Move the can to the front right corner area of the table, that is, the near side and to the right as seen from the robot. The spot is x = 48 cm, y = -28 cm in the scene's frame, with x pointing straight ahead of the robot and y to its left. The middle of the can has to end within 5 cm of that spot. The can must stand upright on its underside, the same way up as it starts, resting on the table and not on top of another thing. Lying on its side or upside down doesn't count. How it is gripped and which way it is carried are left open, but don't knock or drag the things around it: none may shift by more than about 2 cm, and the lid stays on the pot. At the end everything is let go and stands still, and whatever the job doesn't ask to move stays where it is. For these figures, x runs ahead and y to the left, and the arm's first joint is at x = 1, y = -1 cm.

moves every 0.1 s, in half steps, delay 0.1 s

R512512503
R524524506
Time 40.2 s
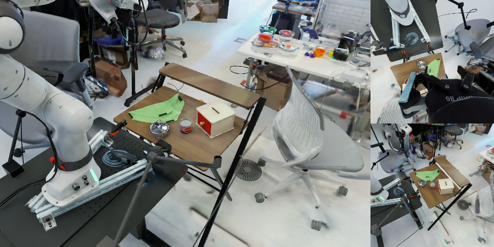C539 R432619519478597510438478575090e382557411

R548548511499502497500
R572568515498502495500
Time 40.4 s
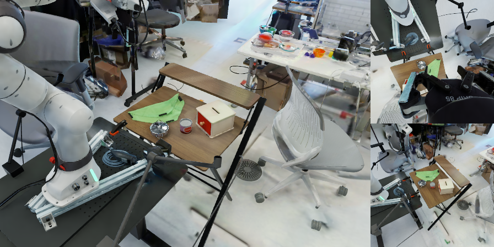C539 R433621519478597510438478575090e383557412

R597592518497504492500
R613606522495504491500
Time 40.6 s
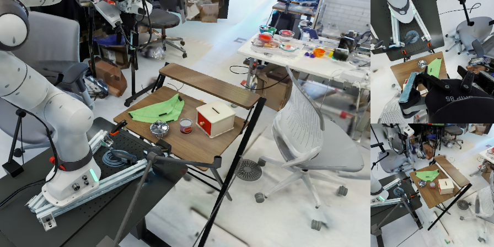C539 R437625520479597510438479576090e385556415

R621614524496504489500
R623616525494504489500
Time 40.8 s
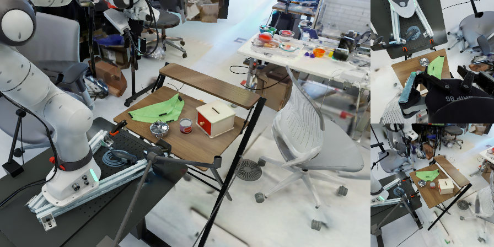C539 R445633522481598509439481577090e388555419

R623616525494506489500
R621614524493506486500
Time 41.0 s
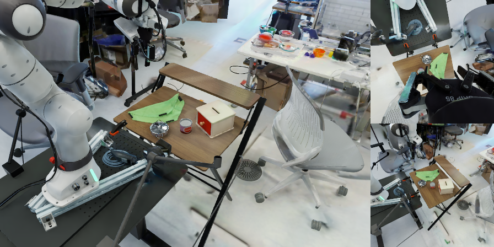C539 R454641524483598508440484579090e392553425

R621612524493506486500
R623610525493506486500
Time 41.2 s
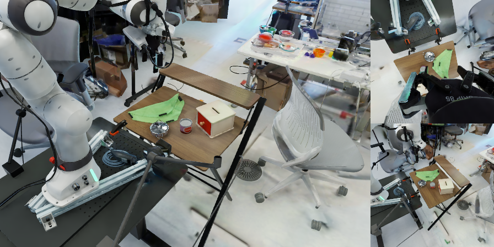C539 R462650525486599507442487580090e397553431

R624610527493506486500
R623610529493506486500
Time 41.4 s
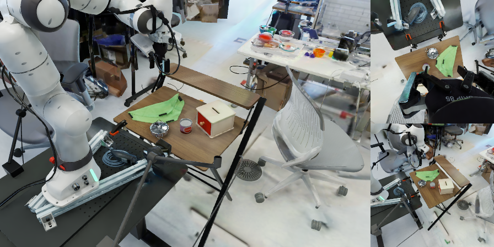C539 R469659527490599505443490581090e403553437

R618614529492506488500
R612618529494506489500
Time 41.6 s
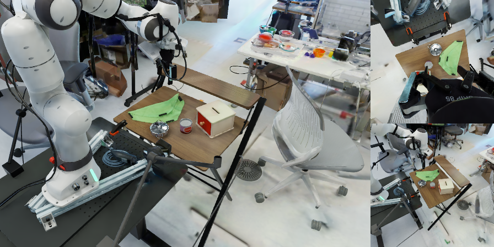C539 R477667528493600504444493582090e408554443

R602624526494506489500
R594628525494506489500
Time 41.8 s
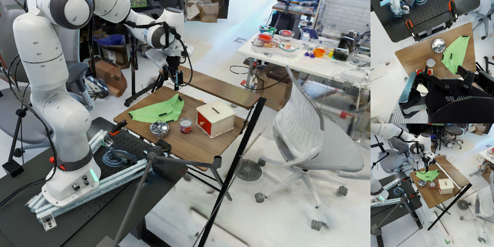C539 R484676530495600502444495583090e414556450

R582632522495506491500
R572634521497506492500
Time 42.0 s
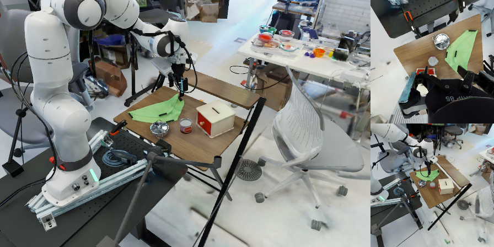C539 R490686531497600501445497583090e420559456

R562636517498504495500
R555636514498504495500
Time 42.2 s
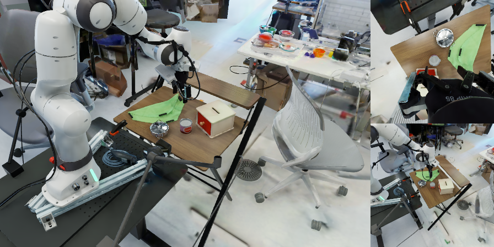C539 R493696532498600501446498584090e426563462

R545628512
R537618510
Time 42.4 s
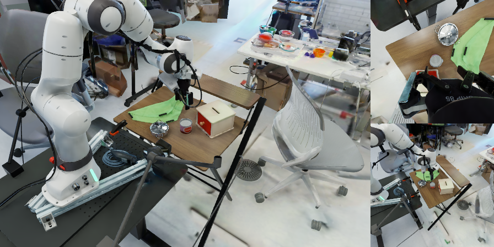C539 R496706532498600500447499584090e431568467

R531592510
R525568509
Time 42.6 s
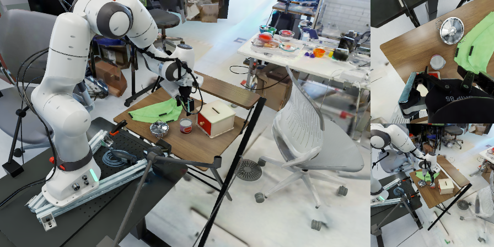C539 R497715533498600499447500585090e435572471

R523536508
R519512506
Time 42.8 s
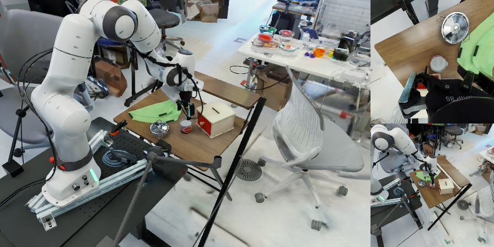C539 R498721533498600499447500585090e437575473

R517498506
R515494505
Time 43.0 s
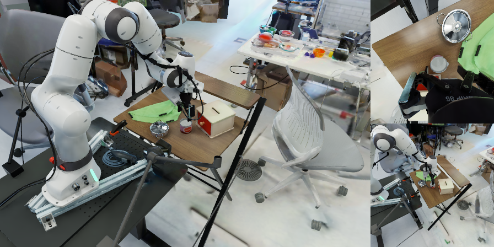C539 R498723533499600499447500585090e438577474

R514494502
R513496501
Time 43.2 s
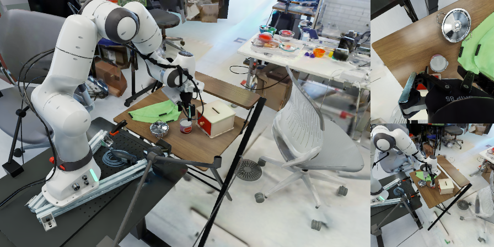C539 R499722534499600499447500585090e438577474

R511498500
R507498499
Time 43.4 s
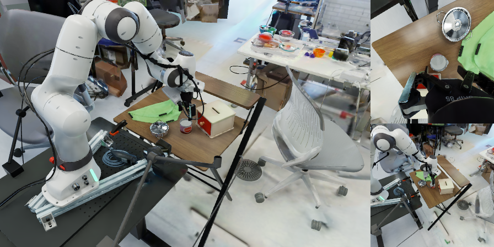C539 R499722534499600500447500585090e438577474

hold
hold
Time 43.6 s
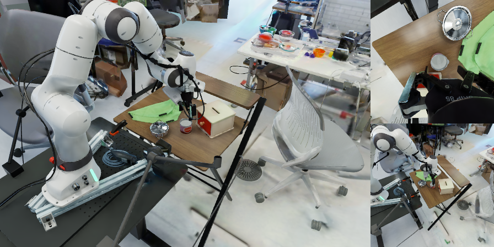C539 R500722534500600500447500585090e438577474

hold
hold
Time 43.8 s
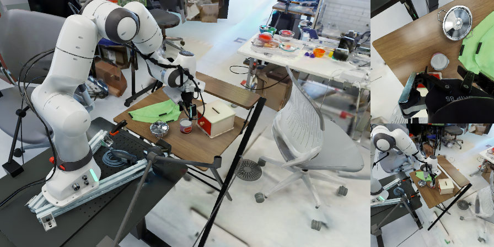C539 R500722534500600500447500585090e438577474

hold
R499516497
R498530495
R499554493
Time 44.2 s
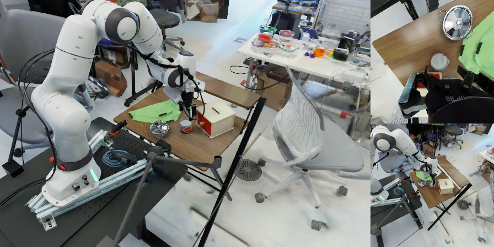C539 R500722534500600500447500585090e439577474

R499572493
R498578495
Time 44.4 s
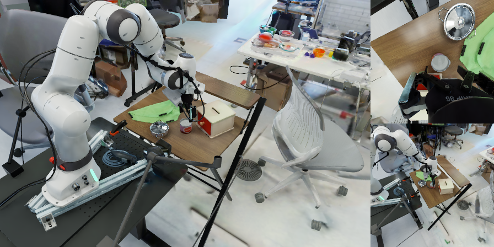C539 R500725533500600500447500585090e440578475

R501574498
R501558503
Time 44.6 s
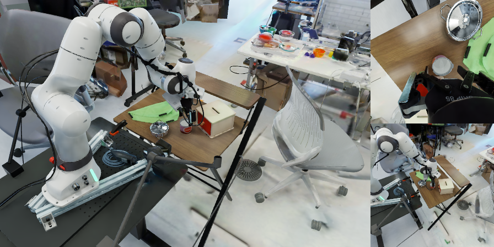C539 R500731532500600500447501585090e441581477

R502544505
R502528505
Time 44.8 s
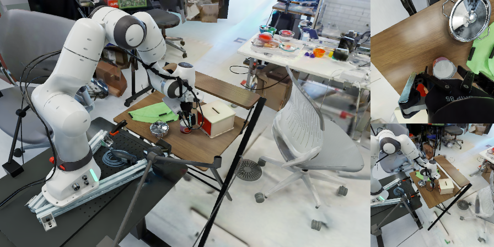C539 R500736532500600499447501585090e443584478

R500516504
R498508504
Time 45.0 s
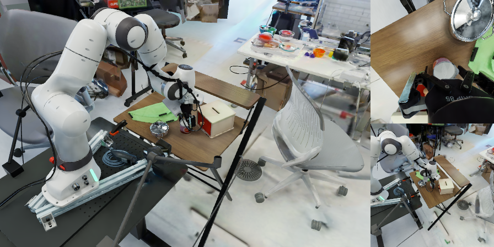C539 R500738532500600499447501585090e444585479

R498504504
R498504504
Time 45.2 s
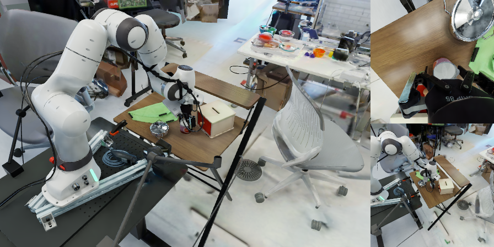C539 R500738532500600499447501585090e444586480

R498504504
R497504503502500501460
R499504502502500501460
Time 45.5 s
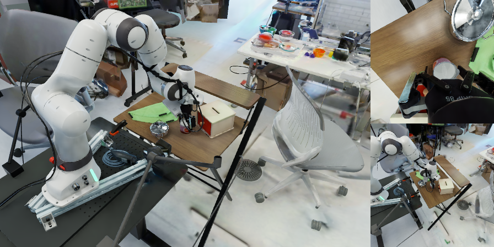C539 R500738532500600499447501585089e444586480

R499502502502500501460
R500502500500500500460
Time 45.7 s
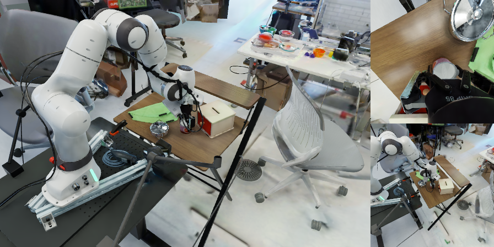C539 R500739532500600500447500585073e444586479

R498500499499498502460
R498500499499498502460
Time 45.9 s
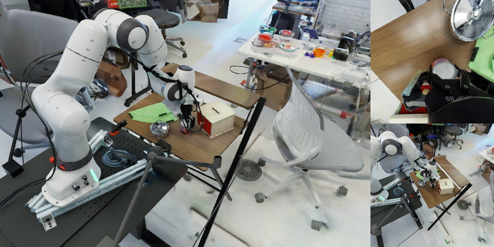C539 R500739532500600500447500585069e444586479

R498500499499498502460
hold
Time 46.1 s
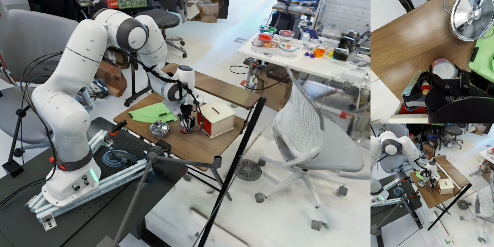C539 R500739532500600500447500585069e444586479

hold
hold
hold
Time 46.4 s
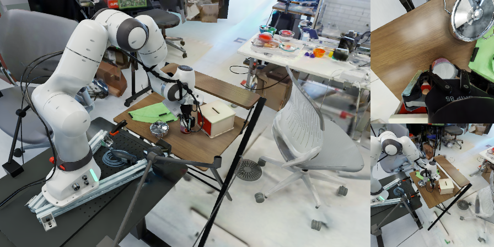C539 R500739532500600500447500585069e444586479

hold
hold
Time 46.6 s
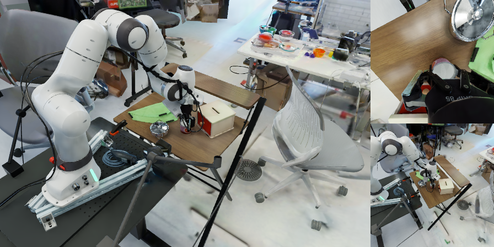C539 R500739532500600500446500584069e444586479

hold
hold
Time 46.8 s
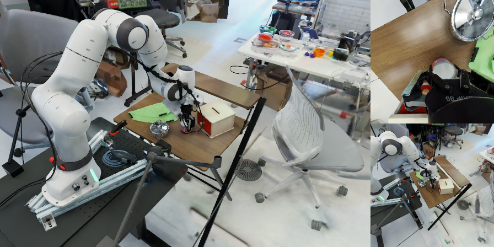C539 R500739532500600500446500584069e444586479

R498484499
R498468499
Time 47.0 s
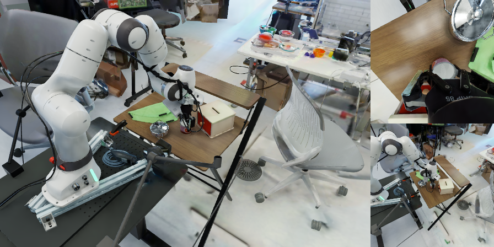C539 R500739532500600500446500584069e444586479

R498434499
R498400499
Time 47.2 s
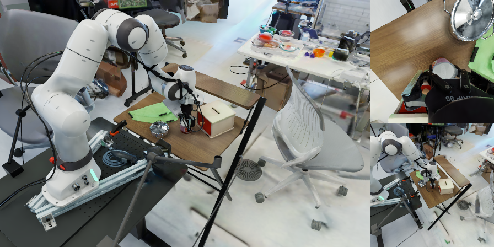C539 R500738532500600499446500584069e444586479

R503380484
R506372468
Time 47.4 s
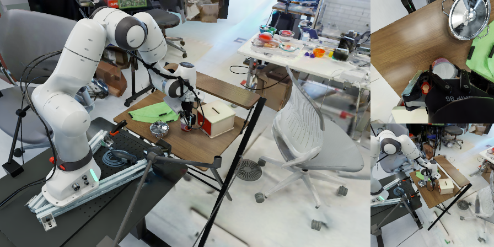C539 R500733533499600500446500584068e443583478

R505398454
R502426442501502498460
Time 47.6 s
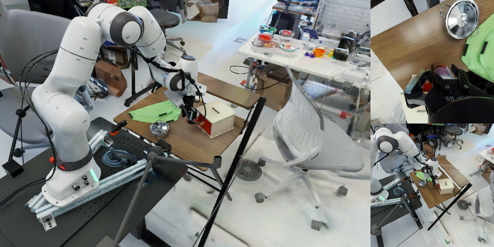C539 R502725533499600500446500584055e441579475

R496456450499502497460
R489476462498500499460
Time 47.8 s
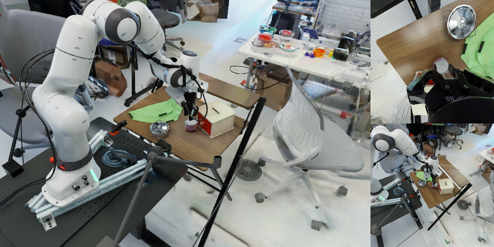C539 R504720530499600500447499585038e439576472

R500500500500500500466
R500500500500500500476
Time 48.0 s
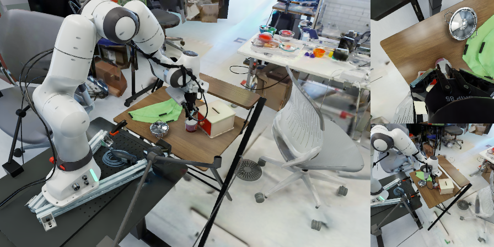C539 R504719528499600500447499585019e439575471

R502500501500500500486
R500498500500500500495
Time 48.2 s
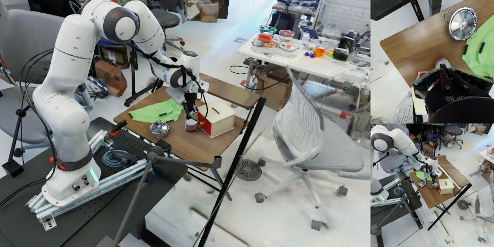C539 R504719529499600500447499585002e439575471

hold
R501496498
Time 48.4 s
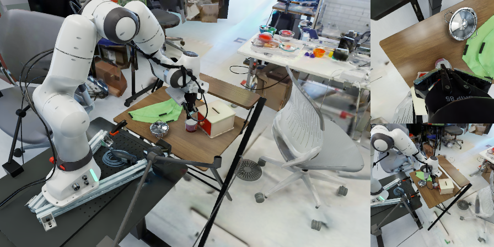C539 R504720529499600500447499585000e439575471

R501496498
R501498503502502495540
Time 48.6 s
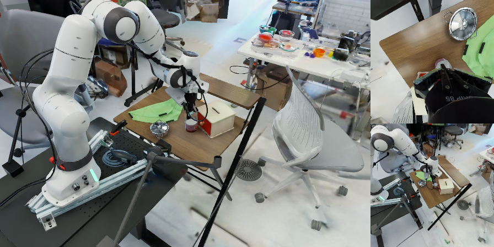C539 R504720529499600500447499585000e439575471

R501500507505504489540
R501502512508508482540
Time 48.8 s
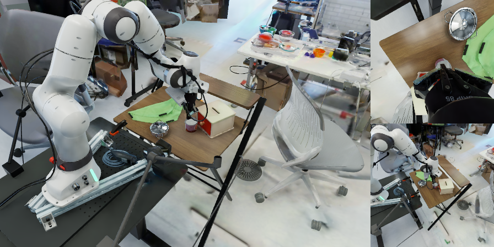C539 R504720529499600501447499585007e439575471

R499506517512510473540
R495510515513512471540
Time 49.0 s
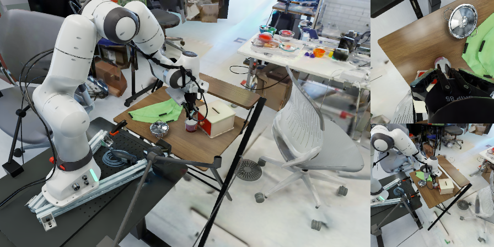C539 R505720530502600503448499585025e439575471

R492510512514510469540
R494506508511510472540
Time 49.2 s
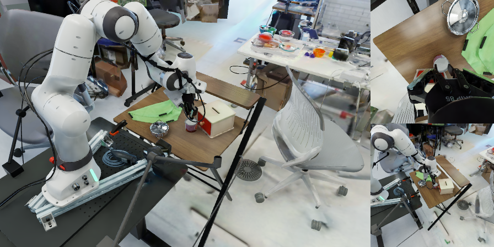C539 R505721532508599506450499586043e438575473

R497504503509508475540
R498498499506506483533
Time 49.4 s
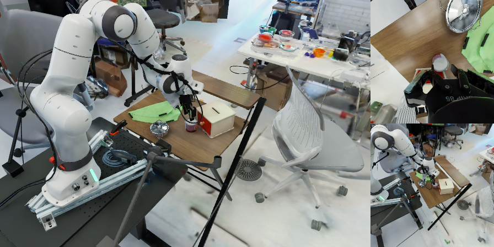C539 R504722533514599508451499587062e436575474

R499496497505504489524
R500494496504502491515
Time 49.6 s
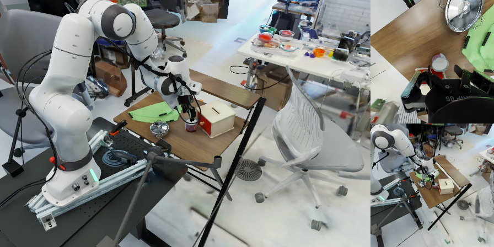C539 R504722534517598509452500588080e435576475

R500494496503502493506
R498494495503502493500
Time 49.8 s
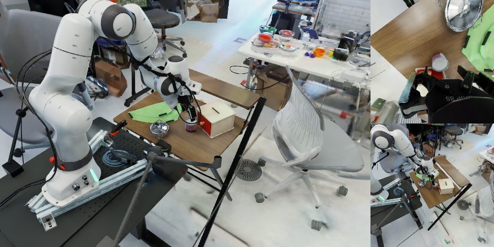C539 R504722534517598510453500588091e435576475

R495496496
R495494498
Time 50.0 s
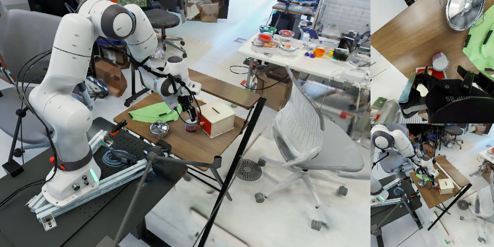C539 R505722533519598510453500588090e435576475

R496494500
R498492499
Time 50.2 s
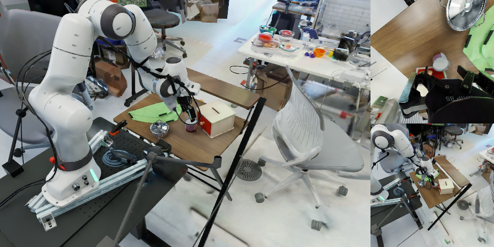C539 R504722533520597511453500588090e435575476

R498492499
R499494497
